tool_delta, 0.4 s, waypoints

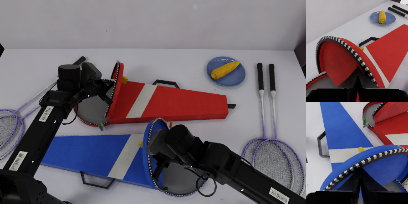R 0 664 230, -62 71 35, 49 0 87, 0. L -150 664 483, 63 50 59, 68 0 -73, 0. Camera 880, 0 85 52, 100 0 0

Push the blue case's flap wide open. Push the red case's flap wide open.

R502500500500501500500 L501508504498501500500
